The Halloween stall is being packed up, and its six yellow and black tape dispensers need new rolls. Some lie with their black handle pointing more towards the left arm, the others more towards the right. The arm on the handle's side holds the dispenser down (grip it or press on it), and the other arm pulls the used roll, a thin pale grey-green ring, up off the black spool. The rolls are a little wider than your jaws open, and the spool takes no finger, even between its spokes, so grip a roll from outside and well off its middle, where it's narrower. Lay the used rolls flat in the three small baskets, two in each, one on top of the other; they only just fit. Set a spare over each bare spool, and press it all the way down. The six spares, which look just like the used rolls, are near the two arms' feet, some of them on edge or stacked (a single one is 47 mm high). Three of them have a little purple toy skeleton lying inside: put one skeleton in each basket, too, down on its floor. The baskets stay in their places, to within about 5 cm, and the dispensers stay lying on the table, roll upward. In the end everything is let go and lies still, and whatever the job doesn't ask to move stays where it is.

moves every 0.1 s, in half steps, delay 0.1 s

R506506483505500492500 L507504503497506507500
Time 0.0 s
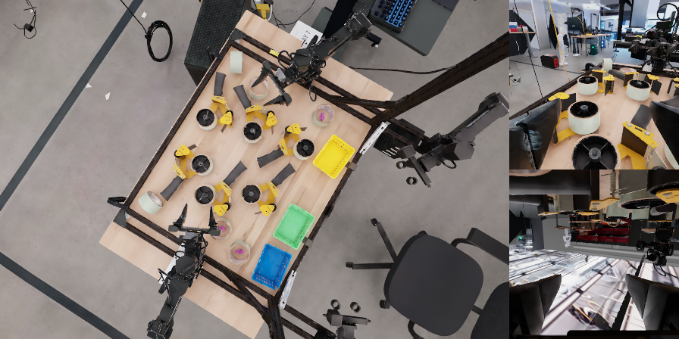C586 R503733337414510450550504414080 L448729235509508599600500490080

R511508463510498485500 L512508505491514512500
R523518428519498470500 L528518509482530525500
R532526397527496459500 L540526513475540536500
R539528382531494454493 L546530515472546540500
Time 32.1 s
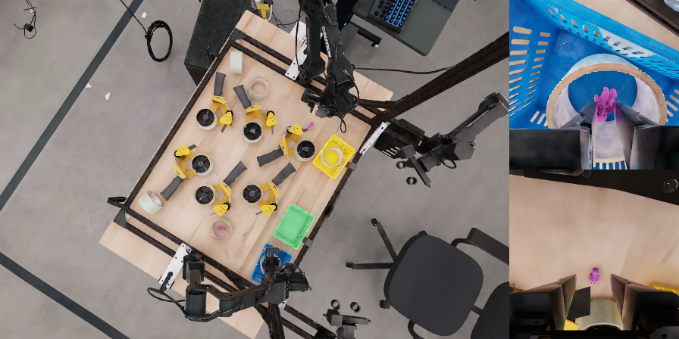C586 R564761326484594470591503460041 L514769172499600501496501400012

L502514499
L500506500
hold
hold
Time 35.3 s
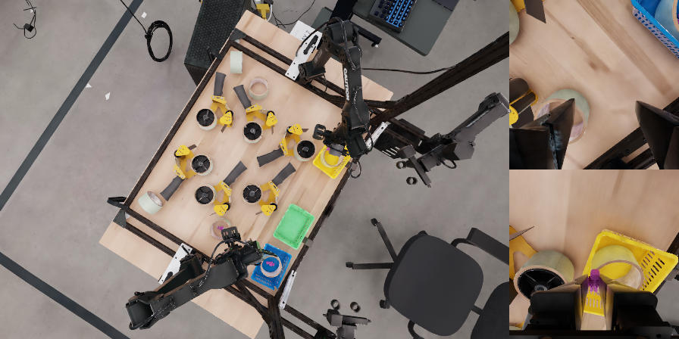C586 R576754290492598482596502471011 L479746198509599506525504403055

R526526454505492497490 L396500576506476490510
R512550474 L395500578507474491505
R503568489 L395500578504474491500
R502568492 L395500578504476491500
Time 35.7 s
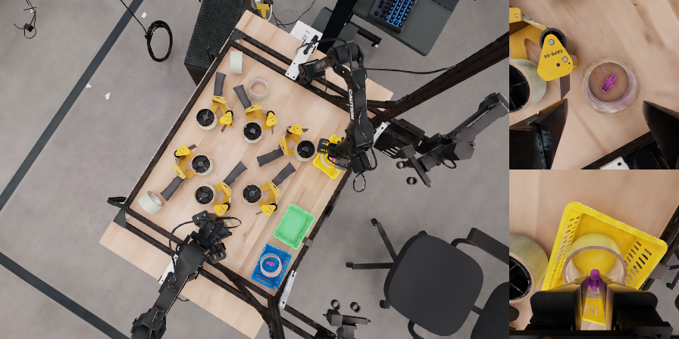C586 R581760281495599486597502476011 L458746213514598511542504410067

R499554498 L397504577506476490500
R499538498 L397508577506476490500
R499518498 L396514576504476491500
R500508500 L395516578504476491500
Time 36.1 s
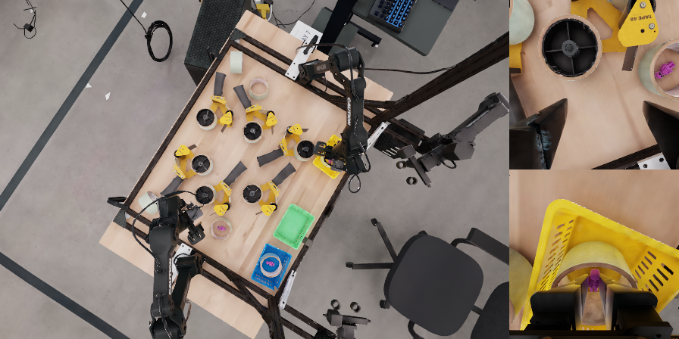C586 R581770281495599486597502476011 L437748228519597517558503418067

L399520576505476492500
L402522574505476492500
L417518561505480492500
L432514550503484493500
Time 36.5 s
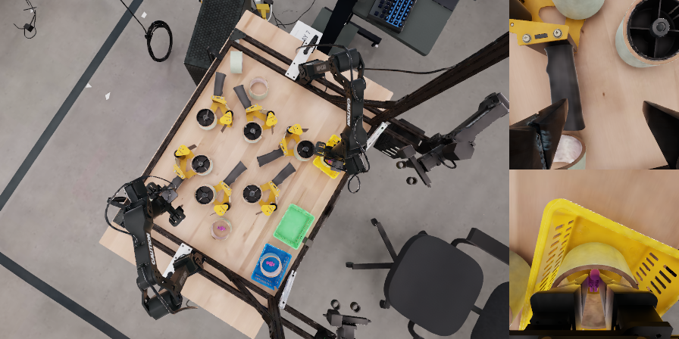C586 R581770281495599486597502476011 L418752242521595523571501429067

L457508533502490496500
L472504524501492497500
L490502511
L495502503
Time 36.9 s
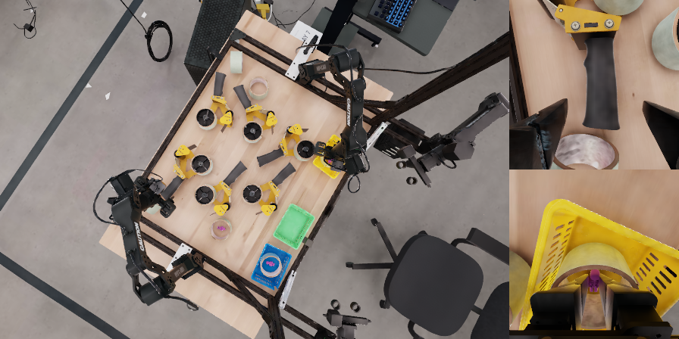C586 R581770281495599486597502476011 L410754248522594525575500434067

hold
hold
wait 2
R500500500502500499514
R500498500502500499511
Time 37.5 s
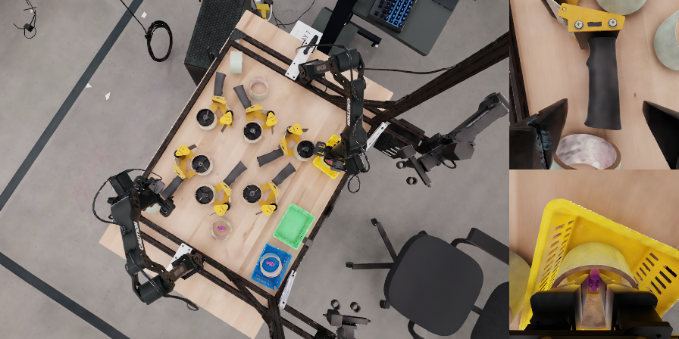C586 R581770281495599486597502476012 L409754248522594525576500435067

R502498499500500500508
hold
R499480503
R498458501
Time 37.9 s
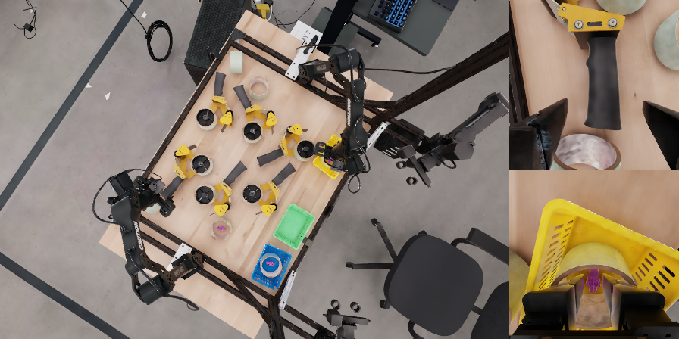C586 R581770281495599486597502476021 L409754248522594525576500435067

R500432504
R502418508
R498430504500500500540
R490452503500502500540
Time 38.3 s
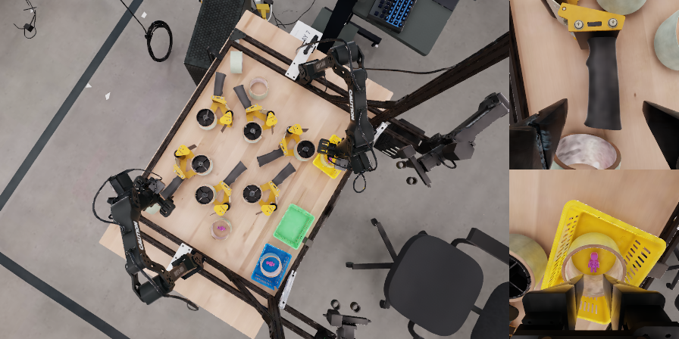C586 R581757281495599486597502476028 L409754248522594525576500435067

R453478502498508501536
R417492501495512503516
R384502501494518506506
R373500501492520507500
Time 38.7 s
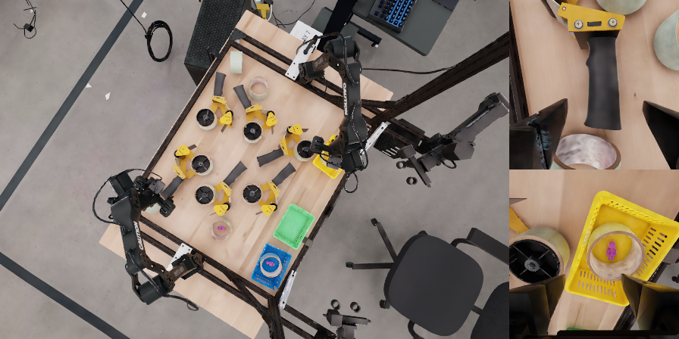C586 R570752282493599484595502470069 L409754248522594525576500435067

R366500501492520507500
R366500501491520505500
R364500502491520505500
R365500503491520505500
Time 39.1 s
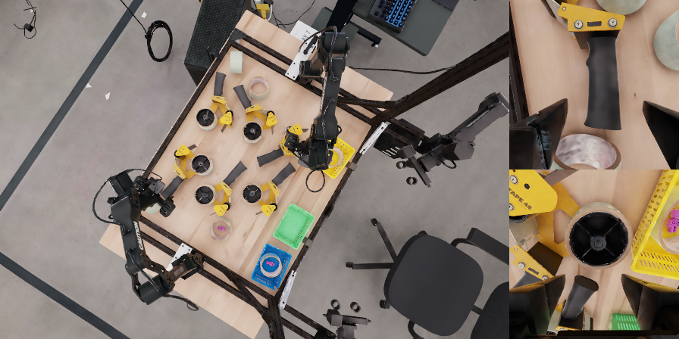C586 R543752281487597480590503457070 L409754248522594525576500435067

R365498503492522507500
R367500502492522507500
R364498502491520505500
R366498501491520505500
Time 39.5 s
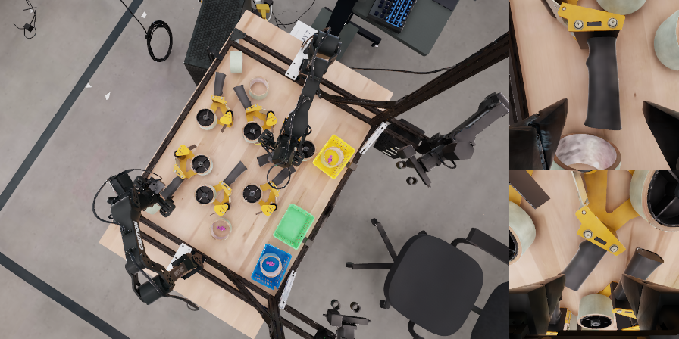C586 R517752282480595476583504444070 L409754248522594525576500435067

R367496502491520505500
R367496502491520505500
R367496502491520505500
R367498502491520505500
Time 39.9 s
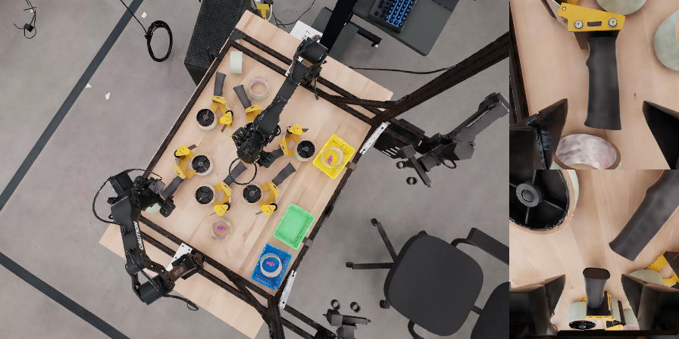C586 R490752282473593474574503433070 L409754248522594525576500435067

R368496501491520505500
R372496499491518505500
R392498501493516504500
R410496502495514503500
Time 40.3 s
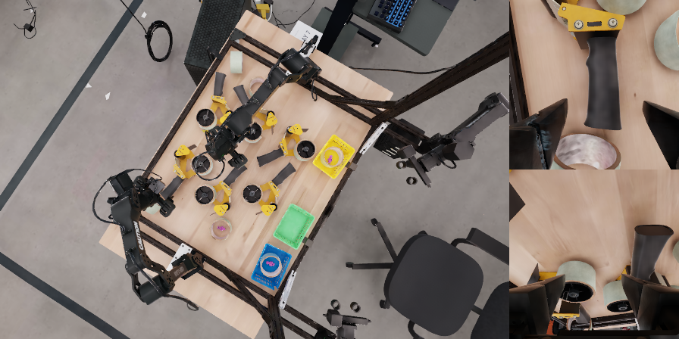C586 R464752282466590472564501423070 L409754248522594525576500435067

R443498499497510502500
R463498501497506502500
R484500500
R495500499
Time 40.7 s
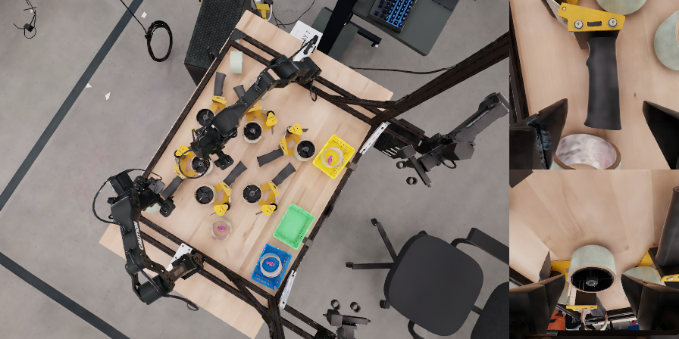C586 R454752282463589472560500420070 L409754248522594525576500435067

hold
hold
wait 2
R500516500502500499509 L501516502
R499530498502500499509 L505534504
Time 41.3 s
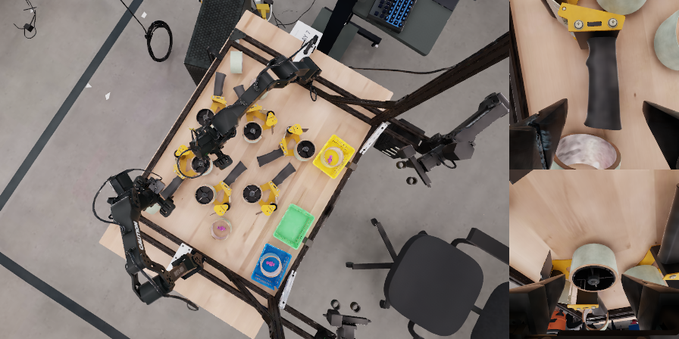C586 R453752282463589472559500420071 L409754248522594525576500435067

R492546491502500499505 L506554506500502500500
R485550486 L506564506
R480538482 L505552504
R475526482 L502534503
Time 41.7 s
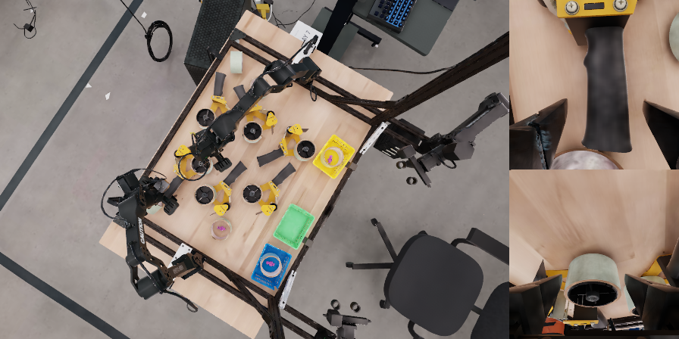C586 R452761280464589473560500420078 L410764249522594525575500434067

R476512484 L499516503
R483506487 L501506502
R491500493
hold
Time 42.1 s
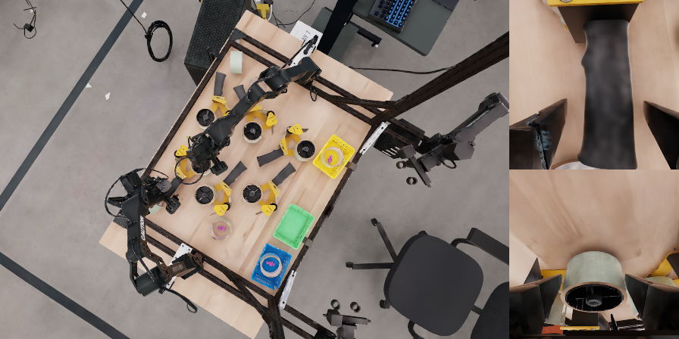C586 R448763278464589473560500420079 L410767250522594526575500434067

R501500497498500501460 L501502497500500500460
R499500498498500501460 L499500498500500500460
R500500500500500500460 L500502500500500500460
R498500501500500500460 L500500500500500500461
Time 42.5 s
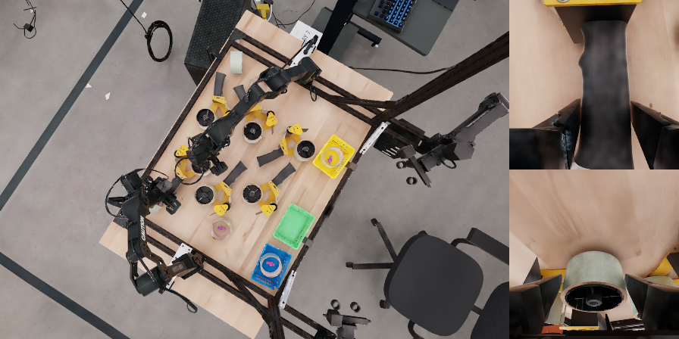C586 R448763277464589473560500420078 L410767249522594525575500434040

R500500500500500500460 L500500500500500500460
L500500500500500500460
L500500500
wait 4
R501482502
R502464503
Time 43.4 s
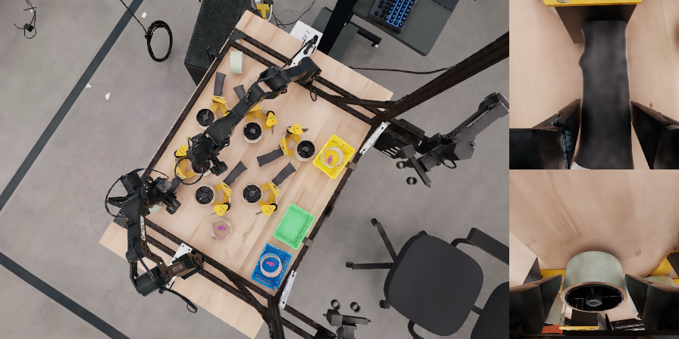C586 R448763277464589473560500420078 L410767249522594525575500434041

R504442502
R503428505
R501422506
R502426503
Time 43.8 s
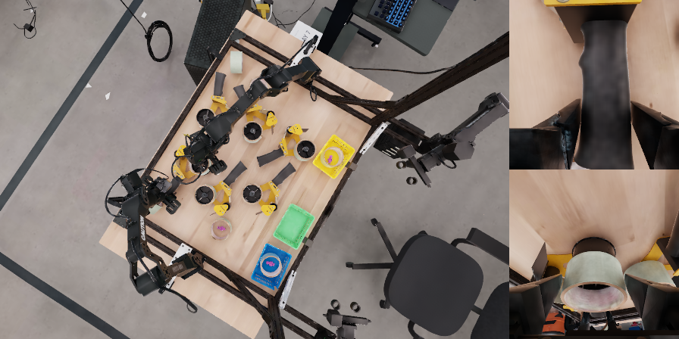C586 R448752278464589473560500420078 L410768249522594525575500434041

R521446504500496500490 L500500500500500500521
R541464503500492500490 L502500499500500500521
R581490503500488500490 L497480499501500502519
R608500506502484499490 L497460495500500500505
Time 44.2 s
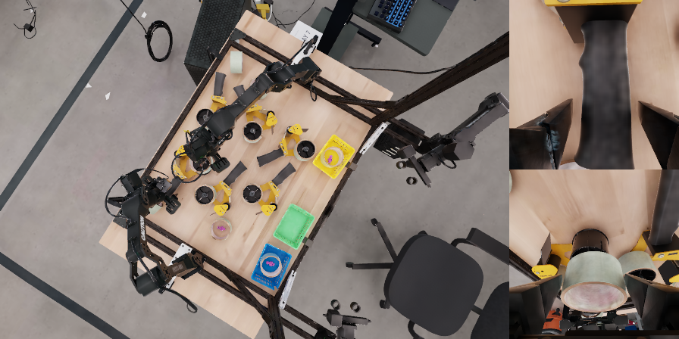C586 R454743279465589472562500422078 L410767250522594525575500434058

R625506507502482499490 L496430498502500499511
R630504507502482499490 L497412495502500499510
R631504509502480499490 L511428526503500498506
R631500509500480500490 L522454552505500497500
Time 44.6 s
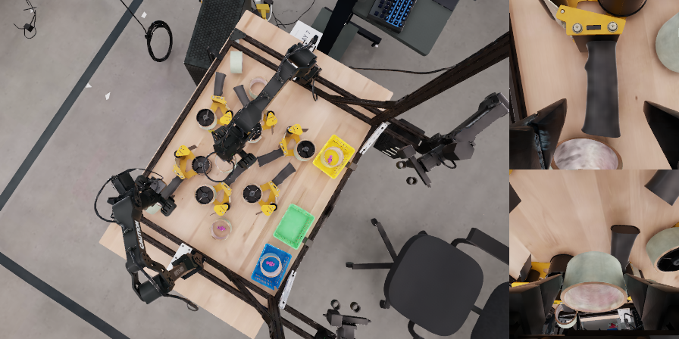C586 R478743280469590468572500431078 L410754250523594526575500434069

R632502510502482499490 L541478589509500495500
R631502509502482499490 L549490610510498494500
R631502509502482499490 L556498625512498493500
R631502509500482500490 L555496623512496493500
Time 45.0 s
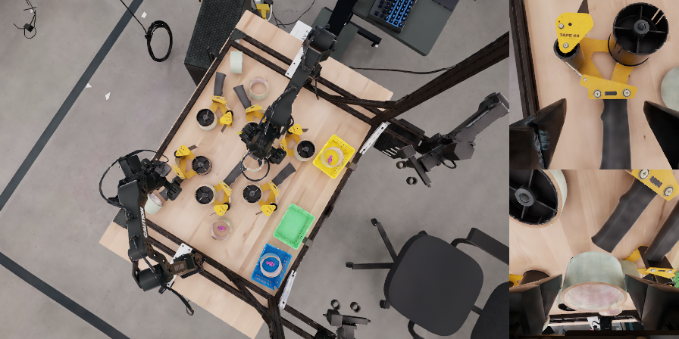C586 R504743282474590465581501441078 L418749268525591532575502434069

R631502509500482500490 L556498625510496494500
R631502509502482499490 L556500625510498494500
R632502510502482499490 L555504623510498494500
R632502510502482499490 L551508621510498494500
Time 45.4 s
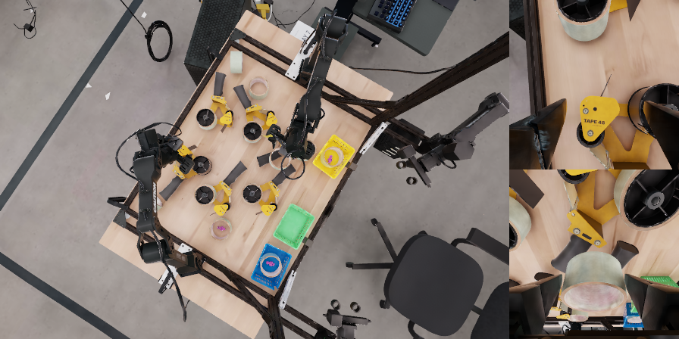C586 R530743284478590463588501452078 L429750293529588539577503436069

R632508510502480499490 L546512601508498493500
R631510509502480499490 L537514583509498495500
R630512511501482502490 L523512554505500497500
R632512510500482500490 L516506535
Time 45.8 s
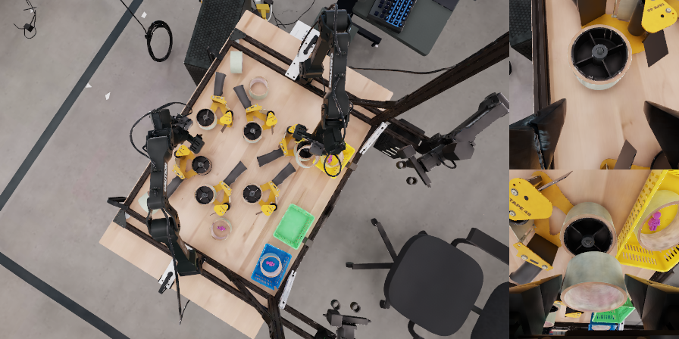C586 R556744285483591461593502464078 L437753312531584544578504437069

R616512508502484499490 L505502516
R605512508502486499490 L503502505
R575518505500490500490
R551528504500492500490
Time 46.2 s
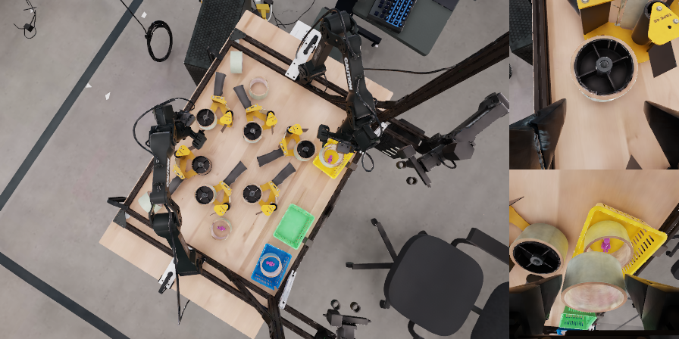C586 R578747287487591460597503474078 L438754315532584544577504437069

R523532503
R507526500
R500514500
R500504500
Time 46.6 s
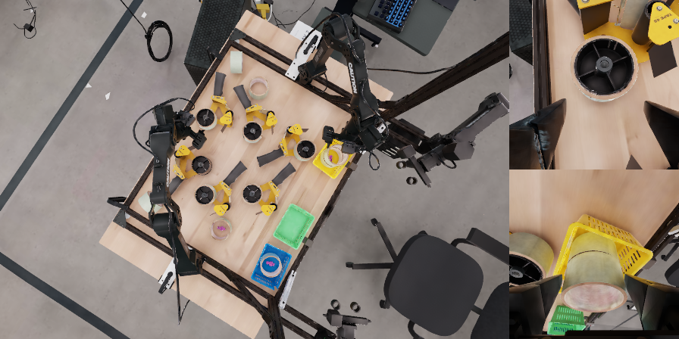C586 R583752288488591460597503477078 L438754315531584544577504437069

hold
hold
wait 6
R499500503500500500514
hold
